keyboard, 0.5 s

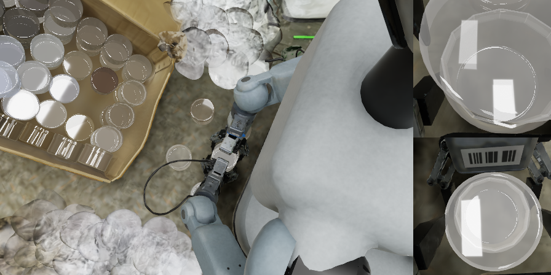R 64 1007 172, -20 87 -45, -91 0 41, 92. L 65 1065 173, 29 71 65, 91 0 -41, 92. Camera 1085, 0 97 23, 100 0 0

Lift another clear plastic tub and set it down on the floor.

R> d25 r13 w53 x11 L> z9
